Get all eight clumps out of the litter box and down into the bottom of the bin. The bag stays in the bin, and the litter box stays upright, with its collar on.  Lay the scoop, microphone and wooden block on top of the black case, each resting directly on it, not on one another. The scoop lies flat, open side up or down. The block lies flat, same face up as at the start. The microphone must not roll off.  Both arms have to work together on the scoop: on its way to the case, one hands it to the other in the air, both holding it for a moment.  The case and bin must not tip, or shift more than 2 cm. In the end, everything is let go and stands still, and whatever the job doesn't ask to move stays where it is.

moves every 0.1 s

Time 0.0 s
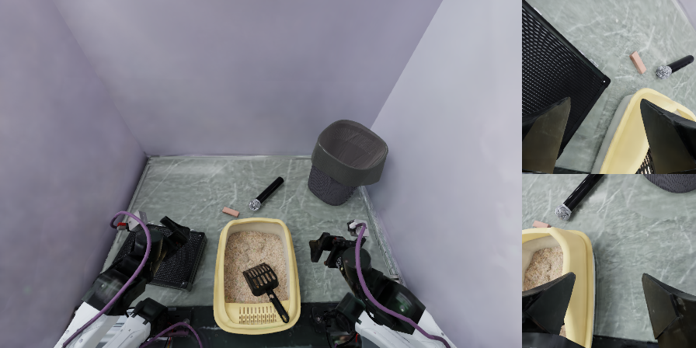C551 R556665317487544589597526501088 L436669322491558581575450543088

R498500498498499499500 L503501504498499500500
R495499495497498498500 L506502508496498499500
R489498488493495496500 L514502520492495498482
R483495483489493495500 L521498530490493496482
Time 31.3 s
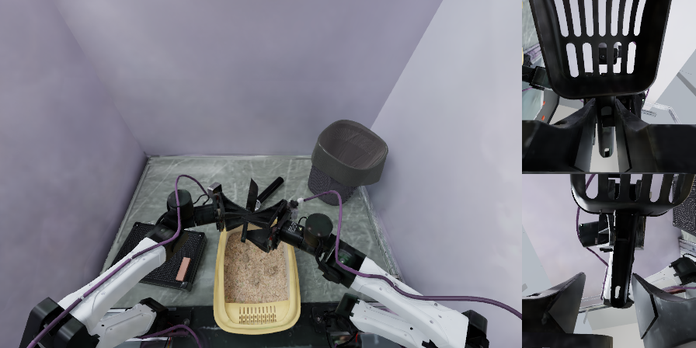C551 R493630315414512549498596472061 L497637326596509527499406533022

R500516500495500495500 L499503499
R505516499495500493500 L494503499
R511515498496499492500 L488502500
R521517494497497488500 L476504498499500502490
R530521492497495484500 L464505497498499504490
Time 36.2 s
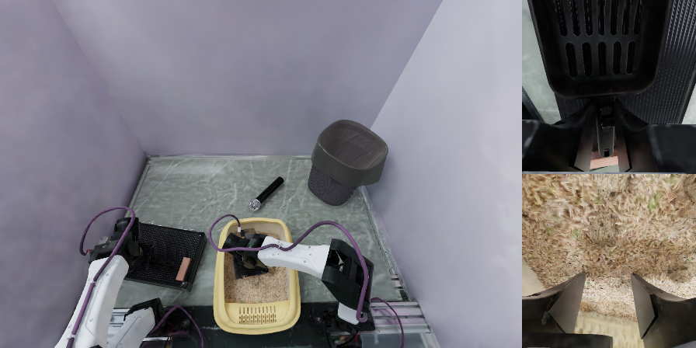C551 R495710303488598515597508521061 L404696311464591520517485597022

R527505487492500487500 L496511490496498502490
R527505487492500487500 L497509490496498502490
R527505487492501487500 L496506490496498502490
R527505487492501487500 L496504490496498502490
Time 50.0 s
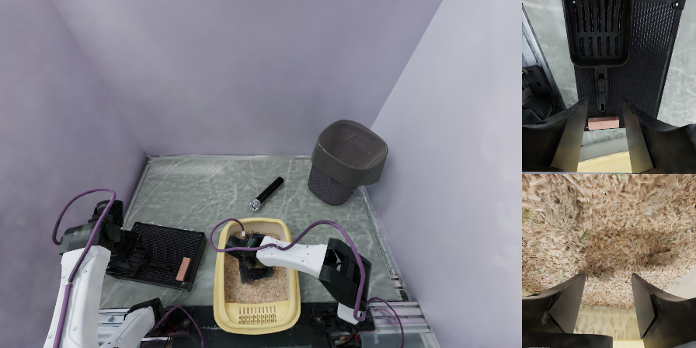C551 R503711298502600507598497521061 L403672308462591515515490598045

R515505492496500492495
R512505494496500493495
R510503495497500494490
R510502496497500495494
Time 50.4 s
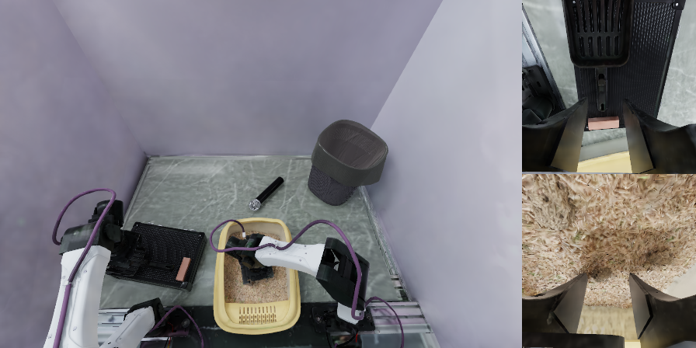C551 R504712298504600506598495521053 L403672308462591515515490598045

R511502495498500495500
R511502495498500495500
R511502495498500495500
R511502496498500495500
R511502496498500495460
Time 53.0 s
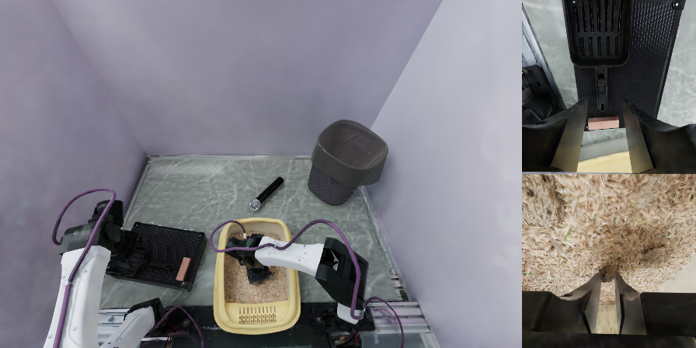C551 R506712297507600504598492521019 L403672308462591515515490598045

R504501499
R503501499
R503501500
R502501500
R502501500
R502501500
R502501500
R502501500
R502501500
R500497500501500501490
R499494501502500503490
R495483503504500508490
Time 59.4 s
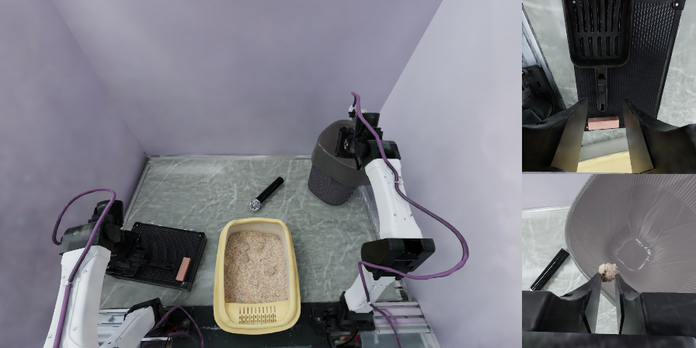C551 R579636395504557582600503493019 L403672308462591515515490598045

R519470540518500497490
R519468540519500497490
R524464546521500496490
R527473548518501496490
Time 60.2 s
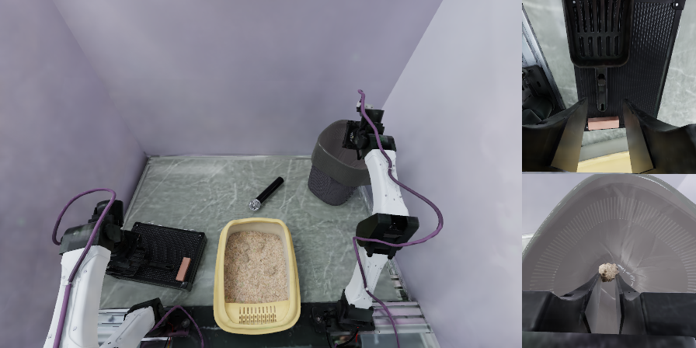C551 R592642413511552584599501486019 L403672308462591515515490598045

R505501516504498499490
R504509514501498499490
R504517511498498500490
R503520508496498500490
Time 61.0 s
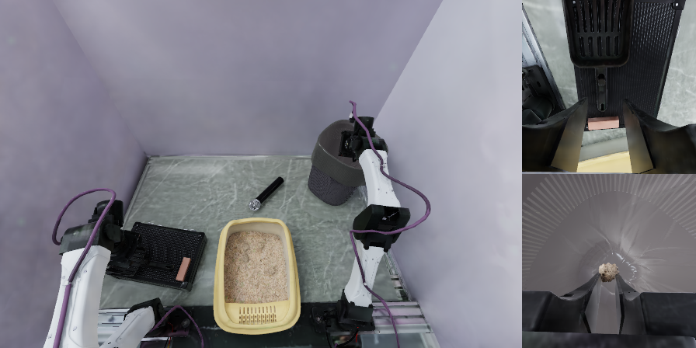C551 R594660414511565575599500486019 L403672308462591515515490598045

R501505508501498500490
R501501508502498500490
R501496508503498500490
R501495509503498500490
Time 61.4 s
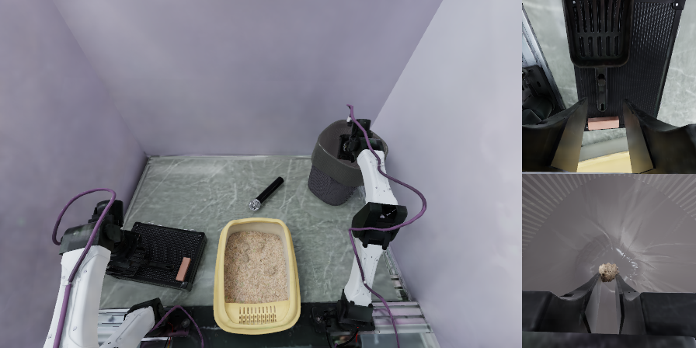C551 R594665413511569571599500486019 L403672308462591515515490598045

R501495509504498500490
R501493510504498500490
R500492509505498500490
R500491510505497500525
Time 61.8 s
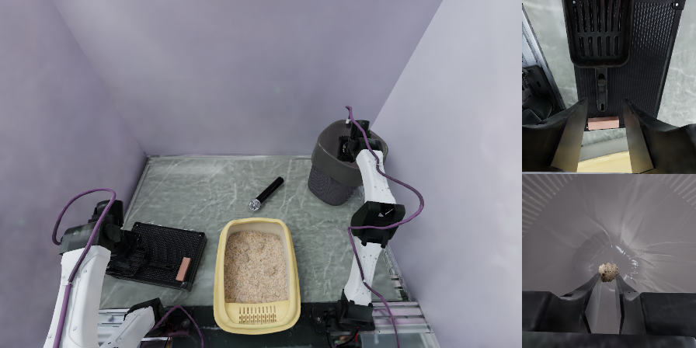C551 R594667413510572569599500486019 L403672308462591515515490598045

R500489510506497500525
R500488510506497499523
R500486510507498499500
R500485510507498499500
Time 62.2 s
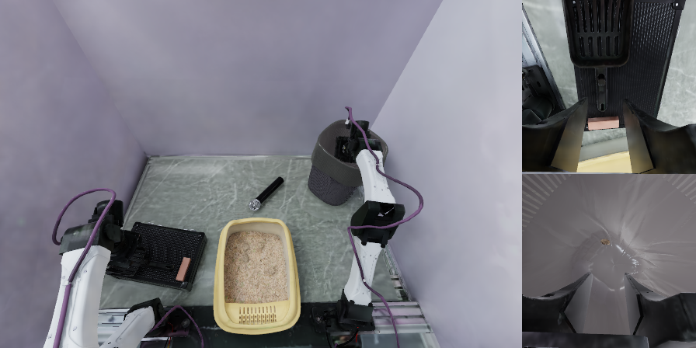C551 R594668413510572568599500486043 L403672308462591515515490598045

R500485510507498499500
R500485510507498499500
R500485510507498499500
R500485510507498499500
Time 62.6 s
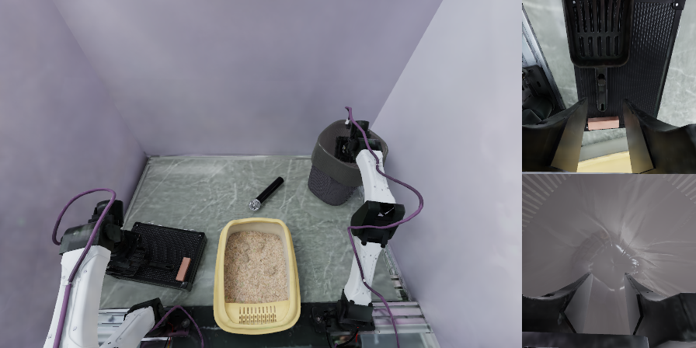C551 R594668413510572568599499486043 L403672308462591515515490598045

R500485510507498499500
R500485510507498499500
R500486510507498500500
R500487508506499500500
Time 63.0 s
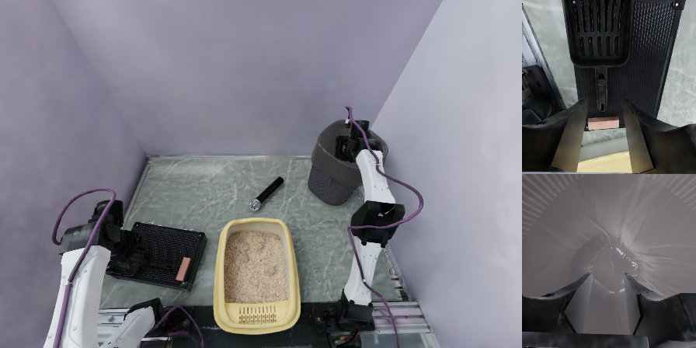C551 R594667414510571570599499487043 L403672308462591515515490598045

R500488506505499500500
R500489505504499500500
R500490505504499500500
R500490505504499500500
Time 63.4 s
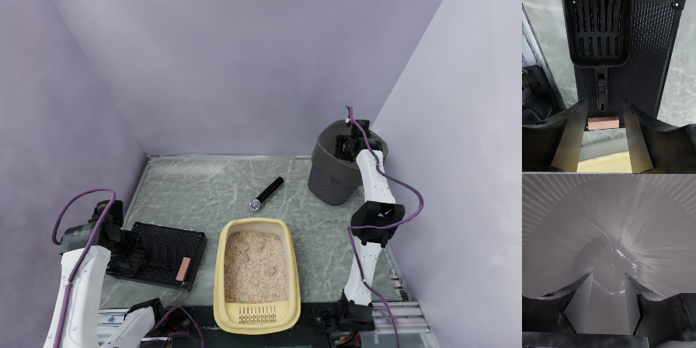C551 R594667415509570571599499487043 L403672308462591515515490598045

R501492504503500500500
R501492504503500500500
R500492504503500500500
R501493503
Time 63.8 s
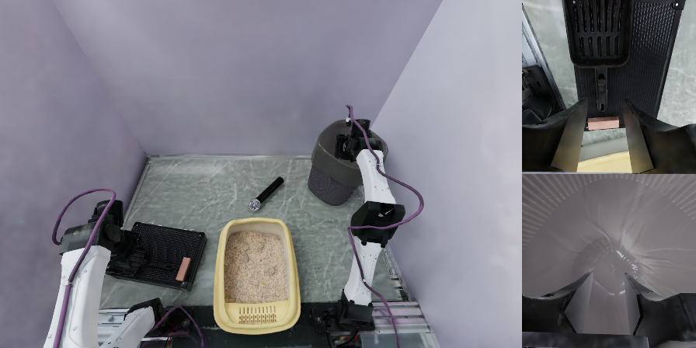C551 R594666415509569571599499487043 L403672308462591515515490598045

R501495503
R500495503
R500495503
R501495503
R500495503
R500495503
R500495503
R501495503
R500495503
R501495503
R501496503
R500496503
R501497502
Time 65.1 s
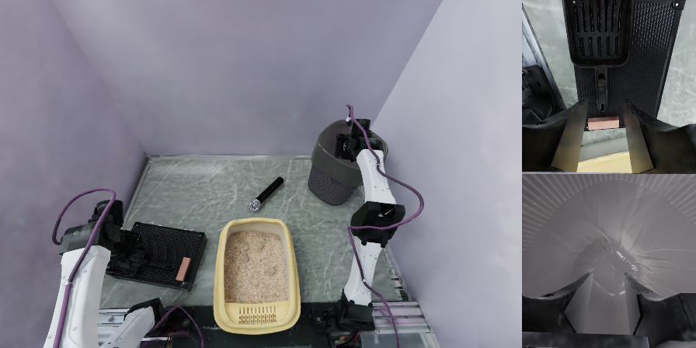C551 R594665415510569572599499487043 L403672308462591515515490598045

R500497502
R500492503503500500500
R500486503505499500500
R499470503510499499500
R498454503514499499500
R497434502520499498500
R496415500524499497500
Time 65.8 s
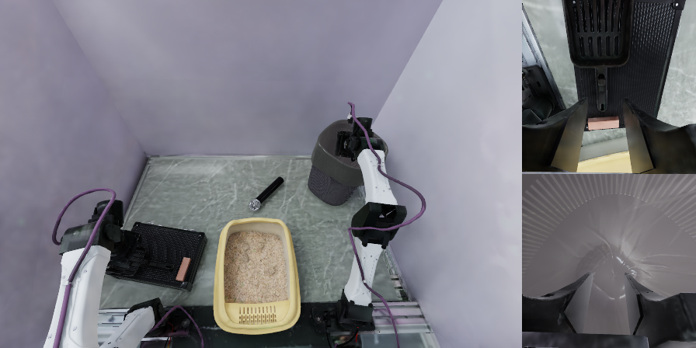C551 R594659416510563577599500488043 L403672308462591515515490598045

R496425499521499498500
R495424498522498498500
R493429496521498497500
R485437487517494497500
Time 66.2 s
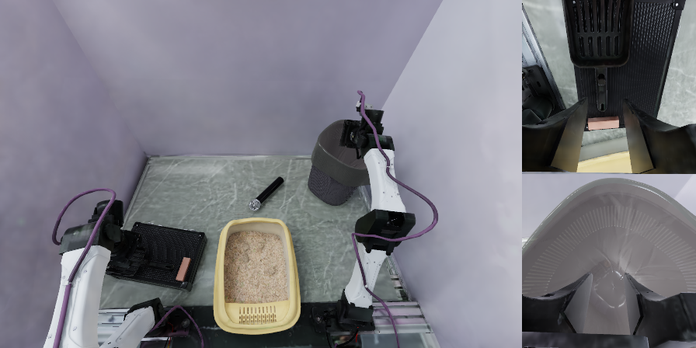C551 R594642416511549587599500488043 L403672308462591515515490598045

R478441477515491496500
R469454467509487496500
R463466463506485496500
R463477464503484496500
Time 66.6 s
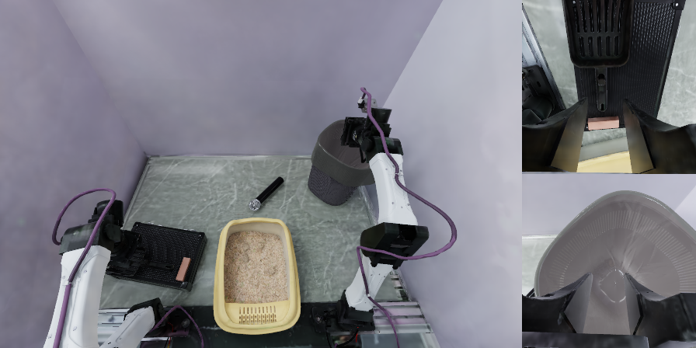C551 R588632407504544590600497497043 L403672308462591515515490598045

R463487464500484496500
R464492464499484496500
R464495462497484496500
R463497458496484496500
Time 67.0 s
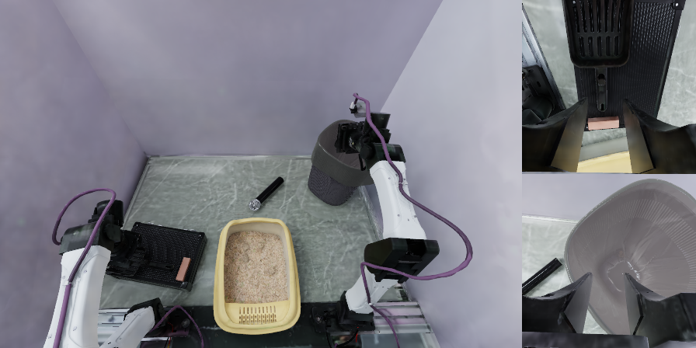C551 R579631398493546589599494511043 L403672308462591515515490598045

R463496456496484495500
R464499455495484495500
R464502454495483495510
R465506455495483495510
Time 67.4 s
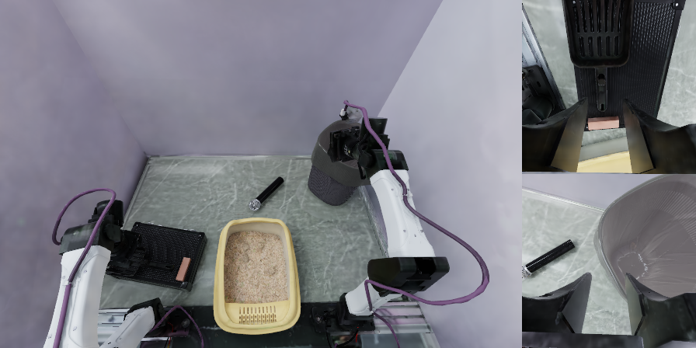C551 R569630387483549585596490525049 L403672308462591515515490598045

R467509456494484495508
R467513457495483495500
R467515458495483494500
R469518458495483494500
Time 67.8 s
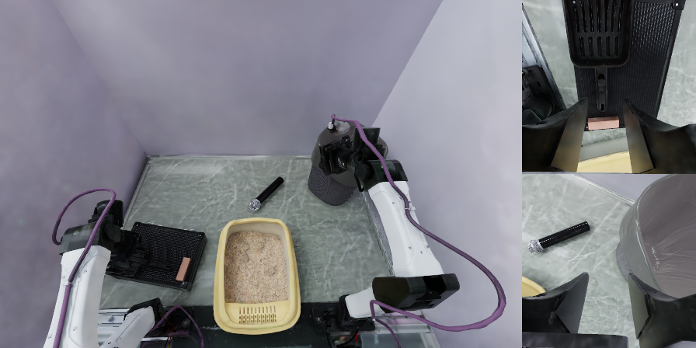C551 R560634375473555579591486540053 L403672308462591515515490598045

R469518459496483494500
R470519459497483494500
R471521459497484495500
R471520459497484495500
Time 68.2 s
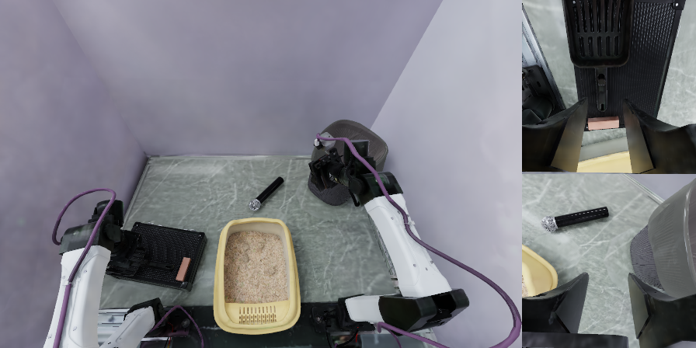C551 R552639364465559573582482554053 L403672308462591515515490598045

R471520460497484495500
R471520461497484494500
R471522461497484494500
R472523460496484494500
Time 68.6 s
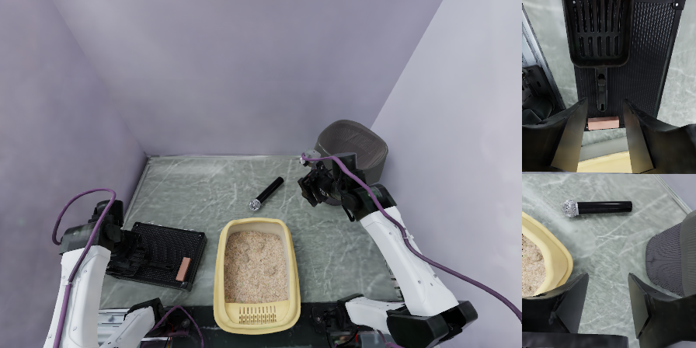C551 R543645354457563565572480567053 L403672308462591515515490598045

R475524461496485494500
R477523461496485493500
R477524461497486493500
R478524461497486492500
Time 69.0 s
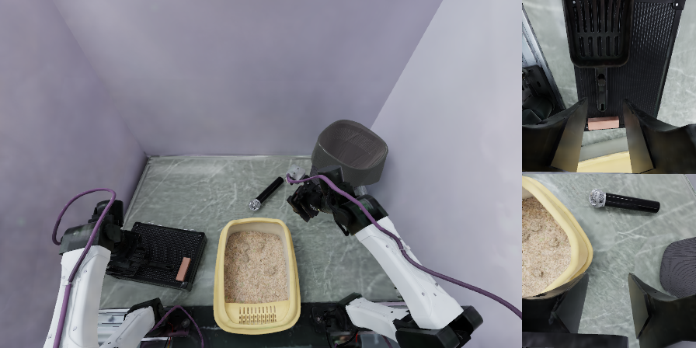C551 R534651343451567556559478578053 L403672308462591515515490598045

R478525461497487492500
R479524462497487492500
R480525463496488493500
R481526463496488492500
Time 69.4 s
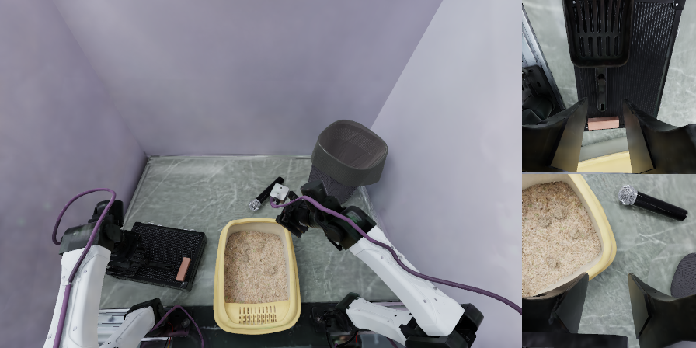C551 R525657332447571546544477587053 L403672308462591515515490598045

R481526462496487492500
R482525463497488492500
R483526463497488492500
R483526463497488492500
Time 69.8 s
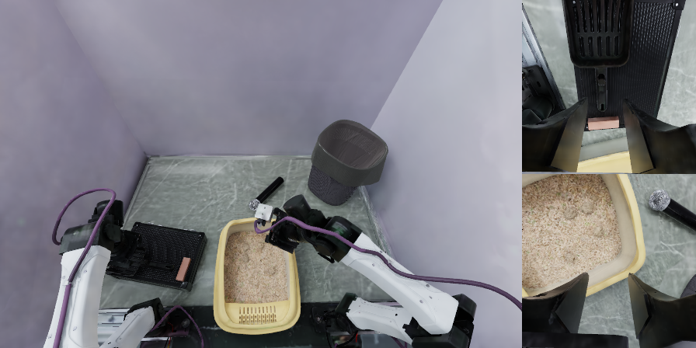C551 R517664321446576535528477593053 L403672308462591515515490598045

R483525465497489492500
R484529468496491491500
R485536472495492490500
R489536479495495490500
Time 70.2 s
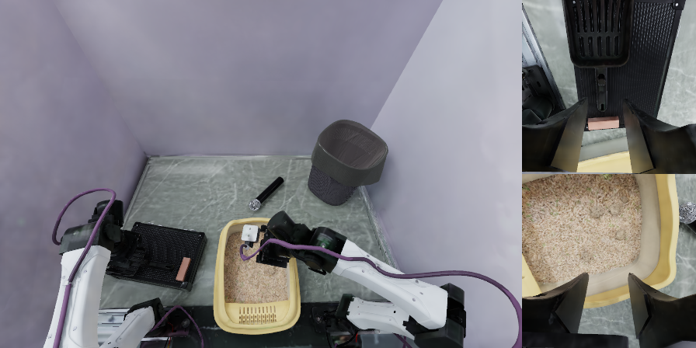C551 R511671311448581526513478597053 L403672308462591515515490598045

R493542486494498490500
R495543491494500491500
R497542494494501491500
R500546495492501490500
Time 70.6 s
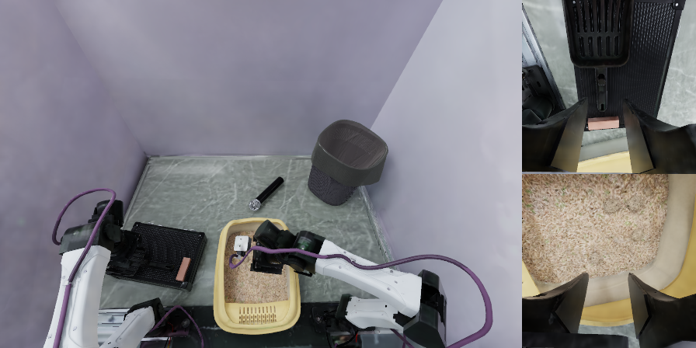C551 R509683309456588519507482598053 L403672308462591515515490598045

R503546496492501489500
R505545497492502489500
R509546497491502488500
R510542497492501489500
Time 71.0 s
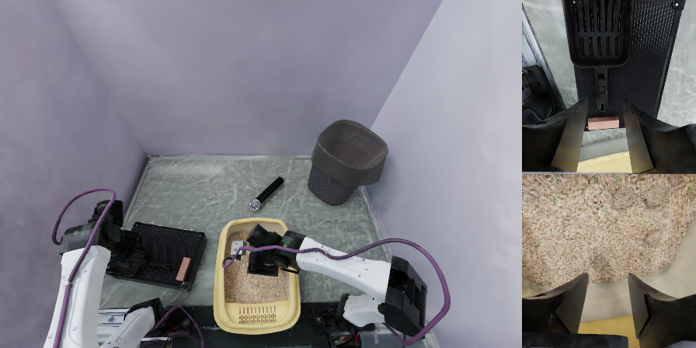C551 R509695309467593513506488599053 L403672308462591515515490598045

R511537496492501490500
R510527495494501493500
R509523495494500494500
R508520494494499494500
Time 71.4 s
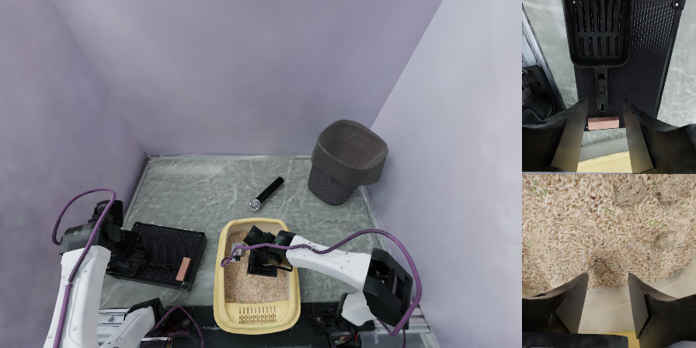C551 R511703309473596509506492599053 L403672308462591515515490598045

R509521494494499494500
R510520493494499494500
R509516493495499495500
R509514492495500495500
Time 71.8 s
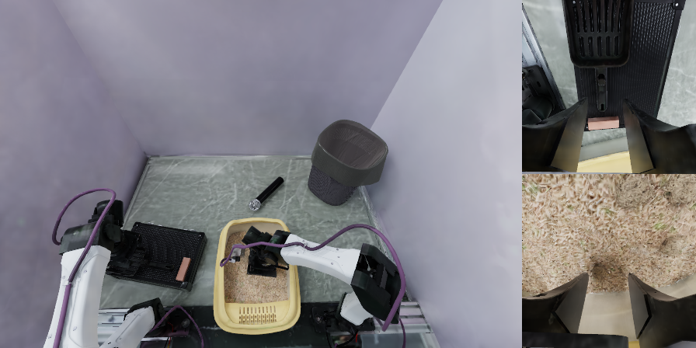C551 R511707309477597506506495600053 L403672308462591515515490598045

R511515490494500494500
R512514488494500493500
R511512488494500494500
R511509489495500495500
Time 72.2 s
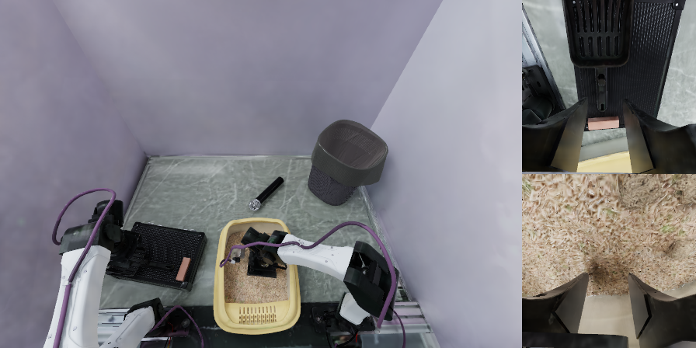C551 R512710309480598505505496600053 L403672308462591515515490598045

R510506490495501496500
R510505490496501496500
R510505490496501496500
R510505490496500496500
R510505490496501496500
R510505490496501496500
R510505490496501496500
R510505491496501496500
R510505491496501496500
R510505491496501496500
R510505491496501496500
R510505491496501496500
R510505491496501497500
R510505491496501497500
R509505492496501497500
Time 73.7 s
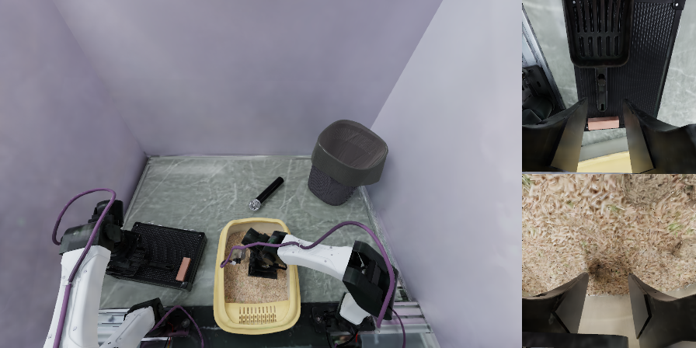C551 R513710308481598503505498600053 L403672308462591515515490598045

R506503494497500497500
R505502494497500498500
R505502494498500498500
R504502495
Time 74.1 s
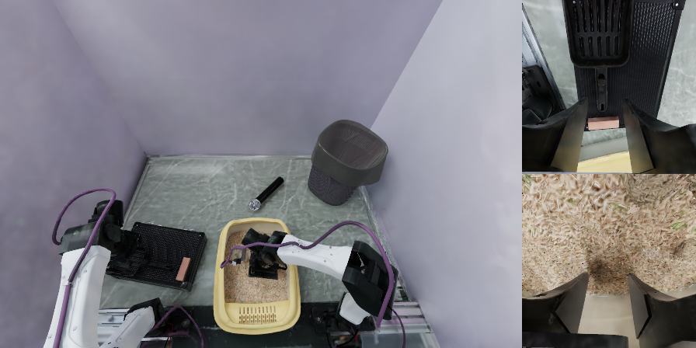C551 R513711307482598502505499600053 L403672308462591515515490598045

R505502495
R505502496
R505502496
R505502496
R505502496
R506504496498501497500
R506506495497501497500
R505506496497500497500
R504506496497500497500
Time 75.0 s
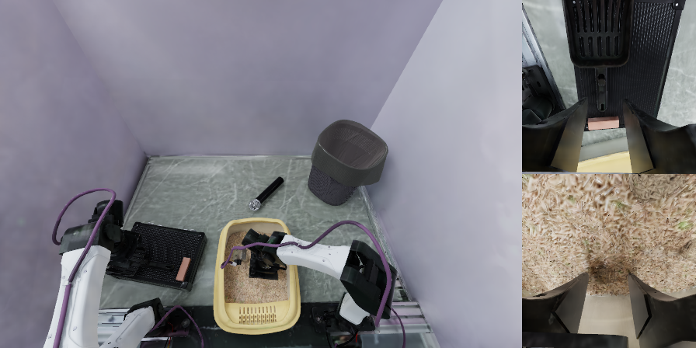C551 R514712307483599501505500600053 L403672308462591515515490598045

R504504496498500498491
R503502496499500498491
R502502497499500499493
R503502497
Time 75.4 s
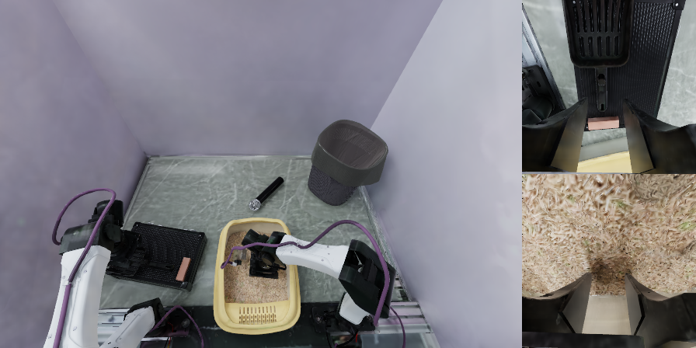C551 R514712307484599501505500600044 L403672308462591515515490598045

R503502498
R503502497
R503502497499501499460
R503502497499501499460
R503502497498501499470
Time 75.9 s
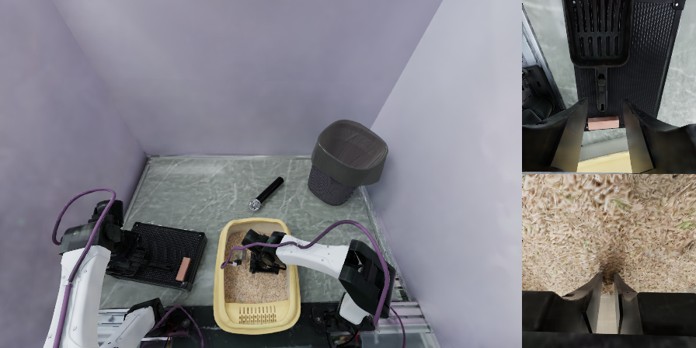C551 R514712307484599501505500600017 L403672308462591515515490598045

R502502497498501499484
R502502496498501499484
R502502496498500499484
R502502496
R502502496
R502502496
R502502496
R502502497
R502502497
R501502497
R501502497
R501502497
R501502497
R501502497
R501502497
R501502498
R501502498
R501502498
R501502497
R501501497
R500496497500500501490
R498491498501501503490
R495477498504501507490
R492463499507501512490
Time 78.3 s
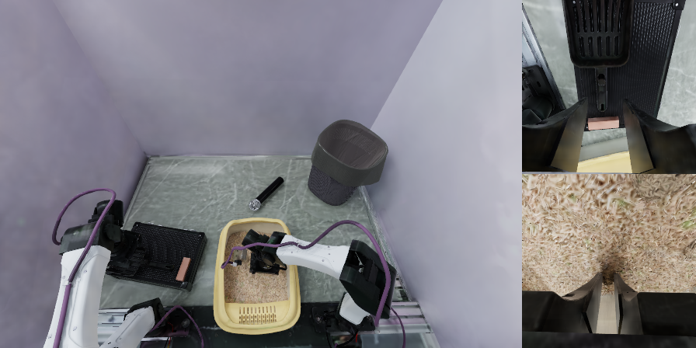C551 R515711306483599500506501600017 L403672308462591515515490598045

R489443502512501518490
R484429505515500522490
R485424505516500523490
R488424505516500521490
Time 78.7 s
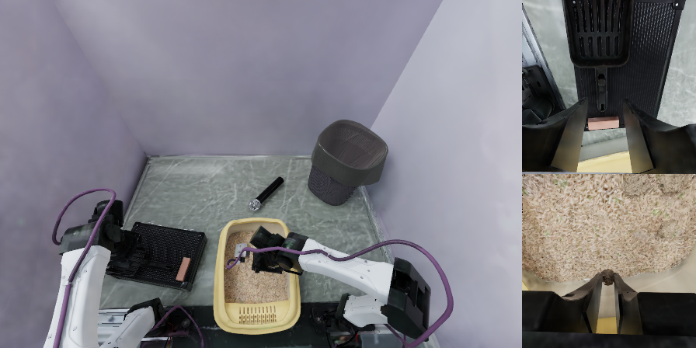C551 R513694305465593510507492599017 L403672308462591515515490598045

R492426512515503520490
R496426518515505519490
R507433530514511517490
R517440539513515515490
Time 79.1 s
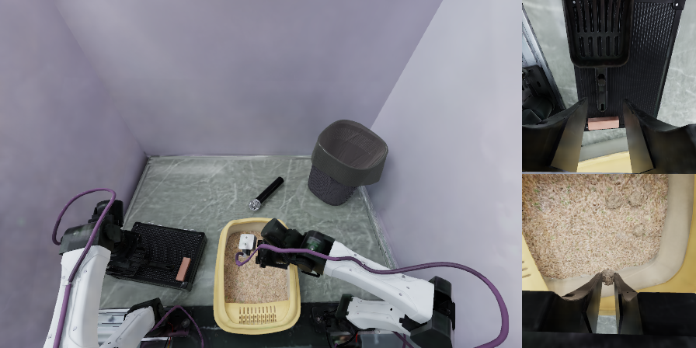C551 R513677309452585521513483598017 L403672308462591515515490598045

R523450544511517513490
R524455543510516511490
R520459539510513510490
R519459538510512510490
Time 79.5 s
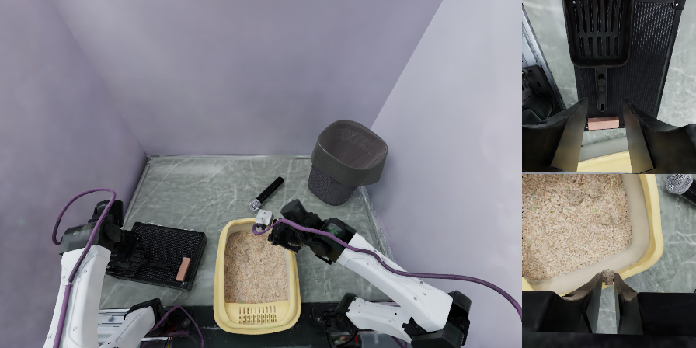C551 R521669320451581532532483593017 L403672308462591515515490598045

R520458539511512510490
R520457539512512509490
R520456540513512509490
R521457539513511508490
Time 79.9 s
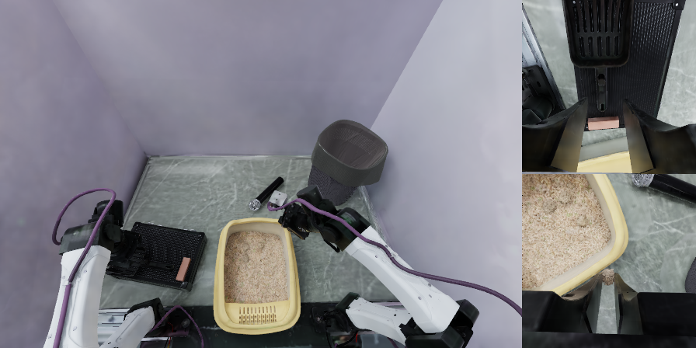C551 R529663330452577542547483586017 L403672308462591515515490598045

R521459539512511508490
R522460541512512507490
R521460541512512507490
R521461540511512506490
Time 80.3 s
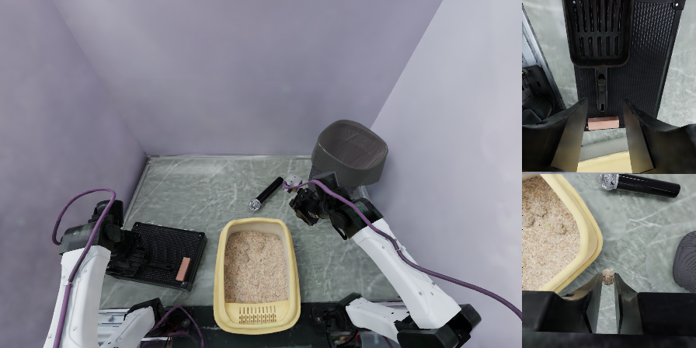C551 R536656341454573551560483578017 L403672308462591515515490598045

R522459541512512507490
R523458542512513507490
R523459540512513507490
R523458541512514507490
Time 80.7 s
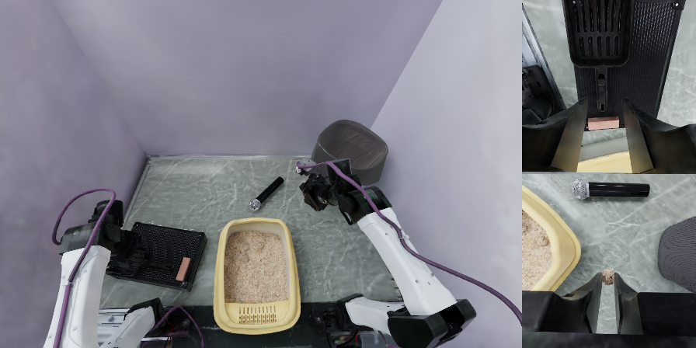C551 R544651351458569559570484569017 L403672308462591515515490598045

R523457541512514507490
R523457541513515507490
R524456542513515507490
R525456542513515507490
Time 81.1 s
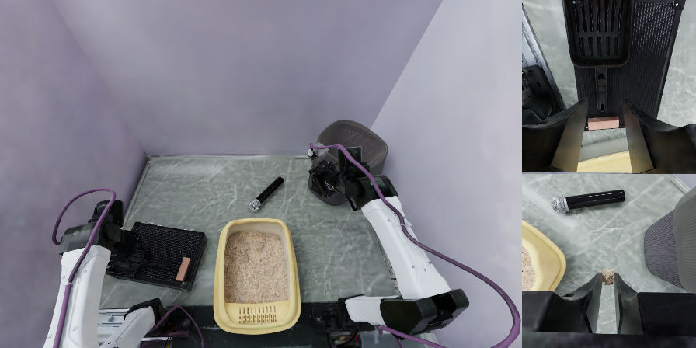C551 R551645361463566566580487558017 L403672308462591515515490598045

R525454543513515507490
R527455543514516507490
R527457542514517506490
R527459540514516506490
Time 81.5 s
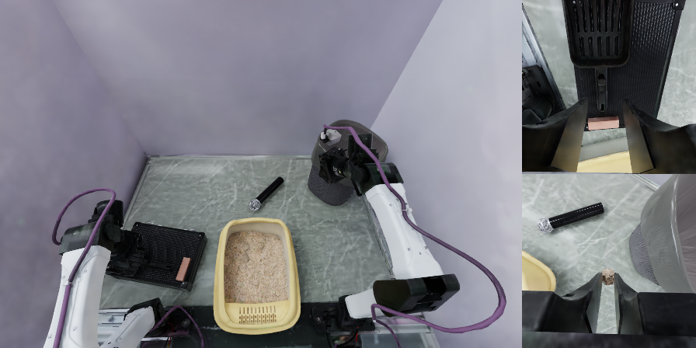C551 R558640372469562572588491546017 L403672308462591515515490598045

R529460543515517505490
R532461545515518504490
R533463544516518503490
R534464545517518503490
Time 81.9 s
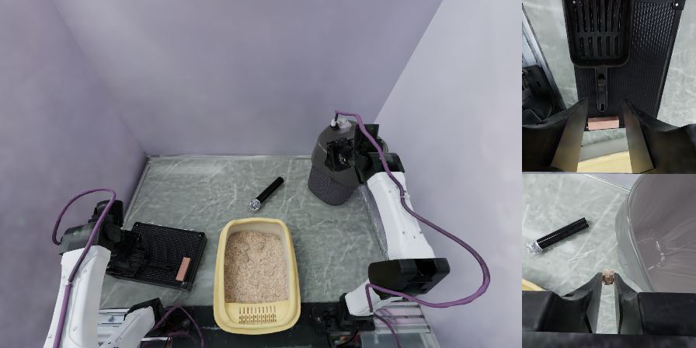C551 R566638382476559577594494534017 L403672308462591515515490598045

R536465546517518502490
R536464546518518502490
R537462547519518502490
R537463546519519501490
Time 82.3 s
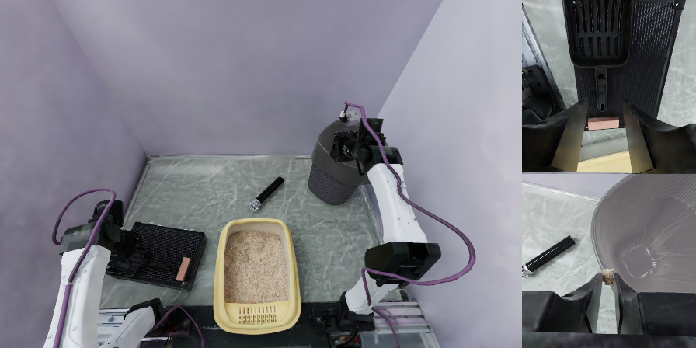C551 R573637393484554583598497521017 L403672308462591515515490598045

R538463545518519501490
R541466547517520501490
R541466546517519501490
R538464541517518500490
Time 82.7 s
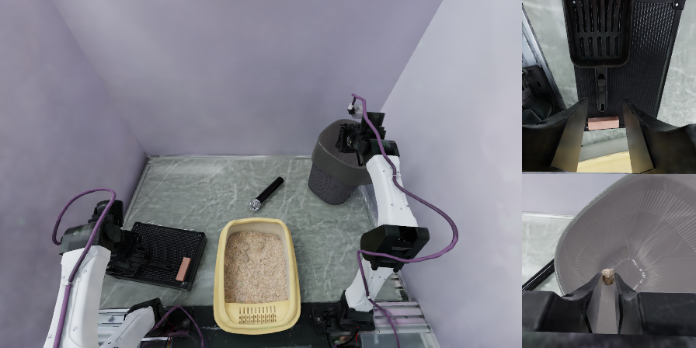C551 R582638406494550586600499507017 L403672308462591515515490598045

R536473536514517500490
R534482533511517500490
R528495525506514500490
R524507517501512499490
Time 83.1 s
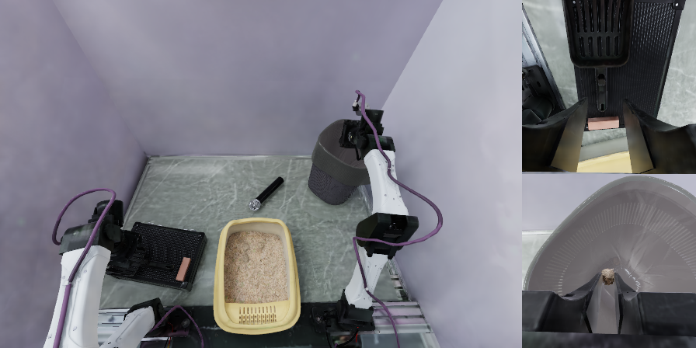C551 R589643415502550586600502497017 L403672308462591515515490598045

R519509509499509499490
R516511504497508498490
R515510503497507498490
R514510503497506498490
